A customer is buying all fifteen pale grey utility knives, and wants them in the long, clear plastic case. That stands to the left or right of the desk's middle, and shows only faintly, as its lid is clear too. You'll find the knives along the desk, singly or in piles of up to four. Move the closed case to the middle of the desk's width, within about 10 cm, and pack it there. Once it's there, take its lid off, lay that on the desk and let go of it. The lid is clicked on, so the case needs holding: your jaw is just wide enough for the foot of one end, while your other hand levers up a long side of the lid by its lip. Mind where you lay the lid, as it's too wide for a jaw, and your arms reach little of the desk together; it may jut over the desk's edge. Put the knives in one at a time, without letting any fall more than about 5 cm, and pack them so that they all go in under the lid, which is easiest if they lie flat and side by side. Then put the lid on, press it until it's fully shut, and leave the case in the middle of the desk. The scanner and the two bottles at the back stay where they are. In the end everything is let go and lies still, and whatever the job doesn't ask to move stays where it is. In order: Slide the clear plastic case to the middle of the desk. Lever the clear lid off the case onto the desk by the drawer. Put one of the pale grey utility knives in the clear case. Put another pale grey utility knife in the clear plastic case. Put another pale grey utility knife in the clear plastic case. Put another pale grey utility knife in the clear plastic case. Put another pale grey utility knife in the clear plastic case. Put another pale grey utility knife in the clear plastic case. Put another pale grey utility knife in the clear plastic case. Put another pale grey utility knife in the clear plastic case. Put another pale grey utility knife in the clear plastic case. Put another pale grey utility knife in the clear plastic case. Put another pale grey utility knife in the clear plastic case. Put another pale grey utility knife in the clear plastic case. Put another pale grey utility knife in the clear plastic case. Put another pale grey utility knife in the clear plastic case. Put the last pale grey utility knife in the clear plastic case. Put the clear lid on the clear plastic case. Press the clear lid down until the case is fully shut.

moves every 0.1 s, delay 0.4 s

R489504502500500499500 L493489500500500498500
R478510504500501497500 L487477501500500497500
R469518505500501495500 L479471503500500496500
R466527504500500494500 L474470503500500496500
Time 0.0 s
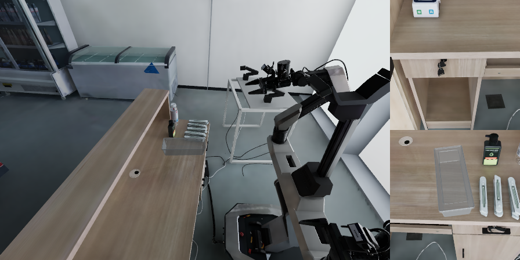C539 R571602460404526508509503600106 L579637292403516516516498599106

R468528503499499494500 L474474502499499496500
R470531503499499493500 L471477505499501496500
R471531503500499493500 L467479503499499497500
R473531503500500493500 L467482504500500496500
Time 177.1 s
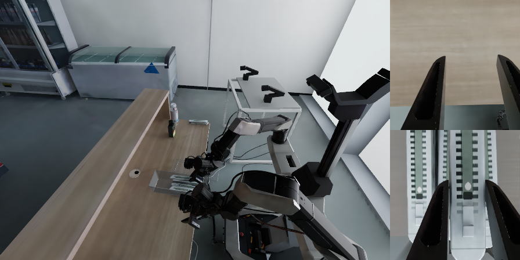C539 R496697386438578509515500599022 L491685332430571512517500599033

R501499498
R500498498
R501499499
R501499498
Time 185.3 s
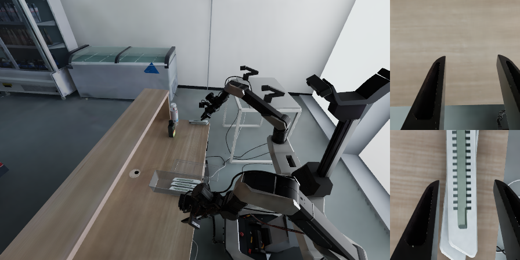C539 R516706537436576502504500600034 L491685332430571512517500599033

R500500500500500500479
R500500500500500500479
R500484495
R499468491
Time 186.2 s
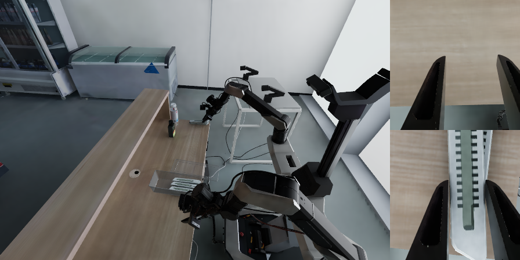C539 R518707534437578501504502600022 L491685332430571512517500599033

R491480463
R491484462
R492487461502499501490
R492490461
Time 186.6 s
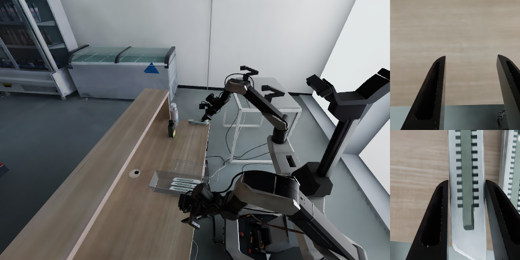C539 R516700522436577502505501600022 L491685332430571512517500599033

R492492458501500500490
R492493458
R492494458
R492495459502499501490
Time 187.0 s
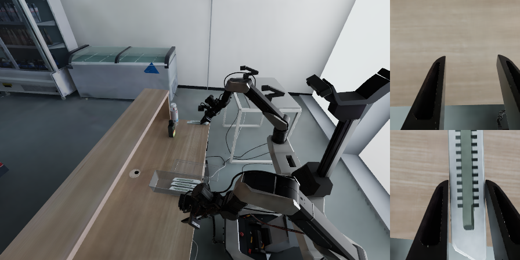C539 R514696509436577503505500600022 L491685332430571512517500599033

R493495459
R493495459501499501490
R493495459
R493495459501500501490
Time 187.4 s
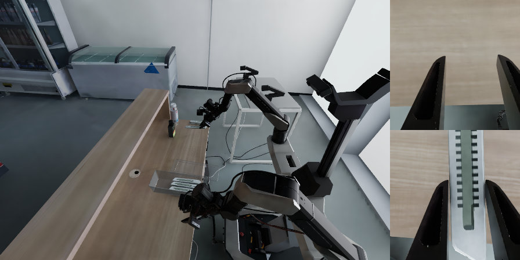C539 R512696497437578504506499600022 L491685332430571512517500599033

R494496459
R494496457501499501490
R494496458
R493496458501500501490
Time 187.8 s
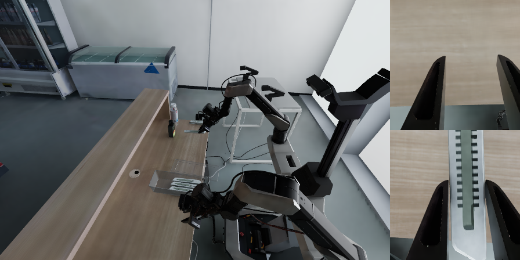C539 R510695481437577507508497600022 L491685332430571512517500599033

R493496458
R494496457
R493497459501499501490
R493497459
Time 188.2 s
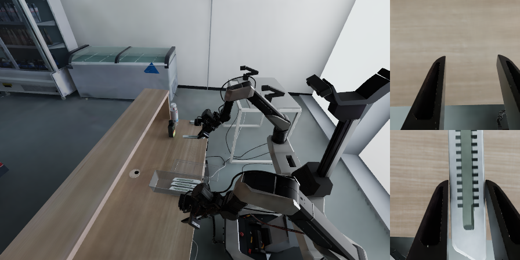C539 R508695469437577509509496600022 L491685332430571512517500599033

R493497457501500501490
R495499458
R494499457
R494499458501500500490
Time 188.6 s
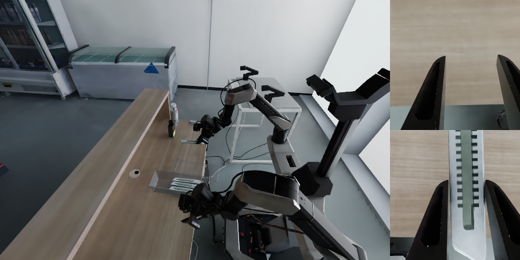C539 R506694455437577511511494599022 L491685332430571512517500599033

R494499459
R494499457
R495499457501500500490
R495499459
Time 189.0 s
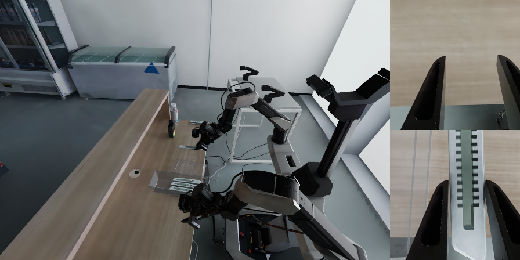C539 R504693439437576513512493599022 L491685332430571512517500599033

R495499457
R495500458501500501490
R495500459
R496501458
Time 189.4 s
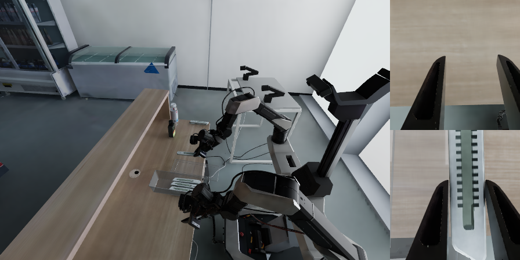C539 R502693425437576515514492599022 L491685332430571512517500599033

R496501460501500500490
R496501464
R497501472
R498505479
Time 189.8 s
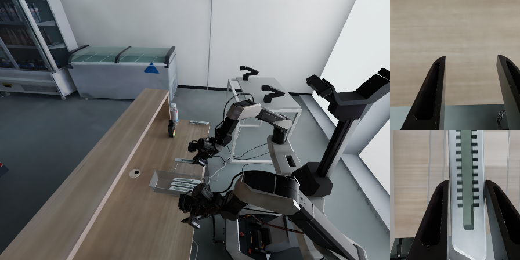C539 R500692412437576517515491598022 L491685332430571512517500599033

R498507484
R499507485
R500506486
R500505488
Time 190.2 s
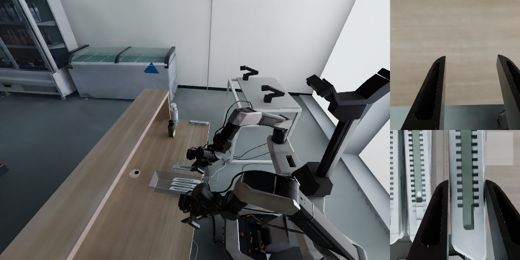C539 R499693399437576517515490598022 L491685332430571512517500599033

R499504489
R499503490
R499503490
R500503490
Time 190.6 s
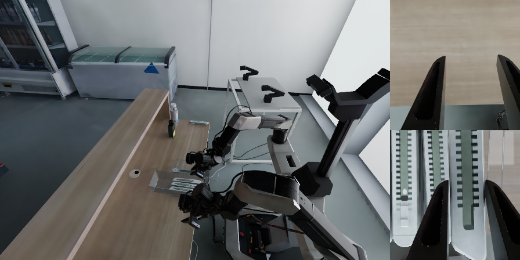C539 R498695395437576517515490598022 L491685332430571512517500599033

R500502493
R501500496
R500499498
R500498498
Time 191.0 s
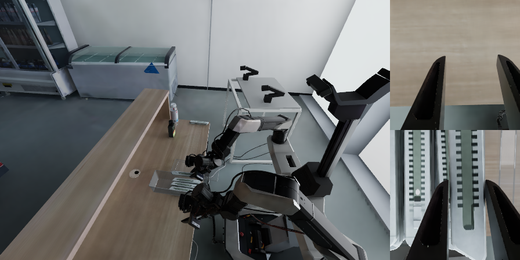C539 R498696392437576517515490598022 L491685332430571512517500599033

R500498498
R500498498
R500499498
hold
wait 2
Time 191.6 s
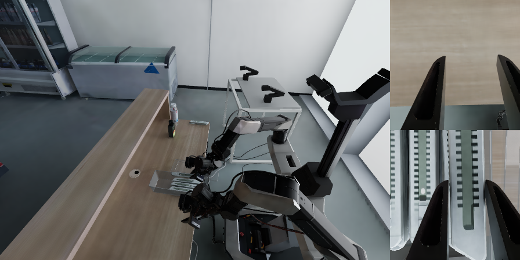C539 R498697391437576517515490598022 L491685332430571512517500599033

hold
R499508499500502500490
R497516499
R499521499
R501523501
R501515501501500498514
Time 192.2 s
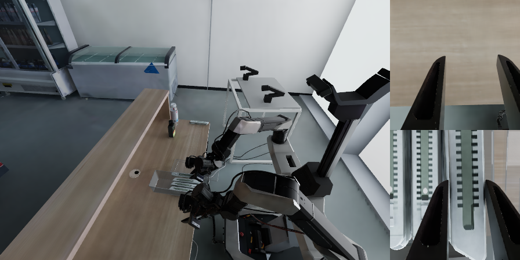C539 R497697391437576518516490598022 L491685332430571512517500599033

R500507501501500499505
R499502501
R500501502
hold
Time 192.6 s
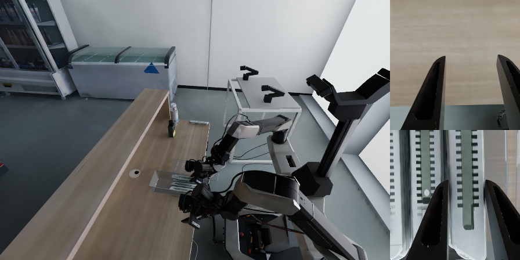C539 R497703390438576519517490598023 L491685332430571512517500599033

hold
hold
R500483503
R500465504
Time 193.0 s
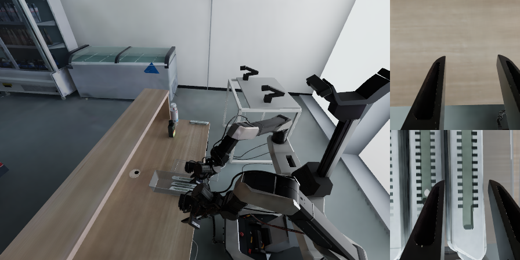C539 R497704390438576519517489598027 L491685332430571512517500599033

R499464517
R499473529497500502500
R502487531
R502492536
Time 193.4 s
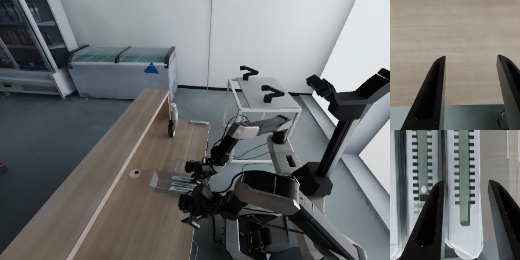C539 R498703391439577520516488598027 L491685332430571512517500599033

R502494536499499501500
R504496538
R503494542
R503494541499500500500
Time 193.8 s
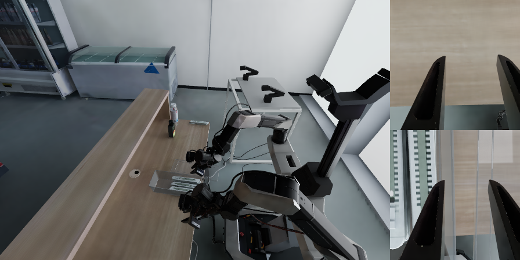C539 R498695400438577518516490598027 L491685332430571512517500599033

R503495539
R503495541
R504496541499500501500
R504497541
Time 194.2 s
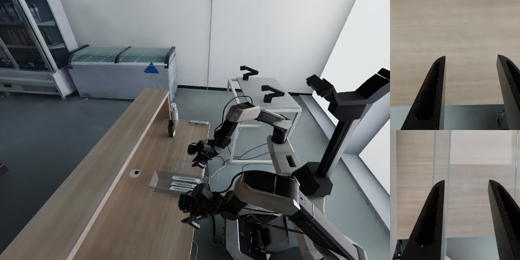C539 R500695411438577517515490598027 L491685332430571512517500599033

R504497542499500500500
R504496541
R504496541499501501500
R504497541
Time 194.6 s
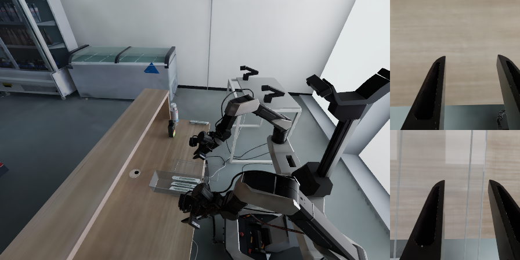C539 R502695427438577515513492599027 L491685332430571512517500599033

R504498542499500500500
R504498541
R504497542499501501504
R505497541
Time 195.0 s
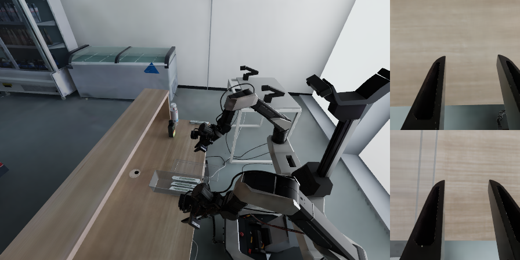C539 R503695441437577513512493599027 L491685332430571512517500599033

R505498541499500500500
R505498541
R504497542
R505498541499501501500
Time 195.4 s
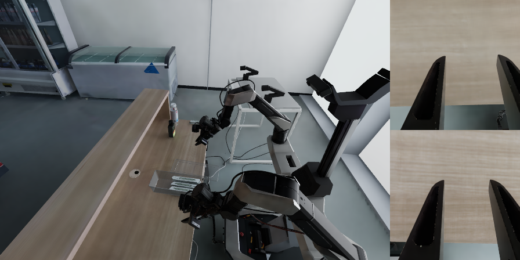C539 R505694455437577511510494599029 L491685332430571512517500599033

R505498541
R505498543499500500500
R505498541
R504498542
